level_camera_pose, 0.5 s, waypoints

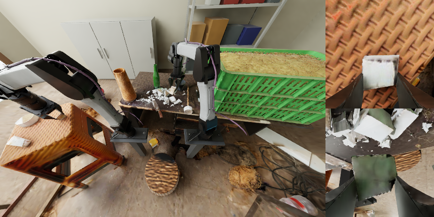R 74 415 555, 0 100 -9, 89 -4 -46, 41. L -596 394 298, -38 89 24, 39 -8 92, 35. Camera 547, -2 76 65, 100 3 0
R518604389500600491589496454041 L351598325462589524539492592035

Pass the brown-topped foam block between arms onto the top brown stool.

R518604389500600491589496454037 L351599322463590521537494593031
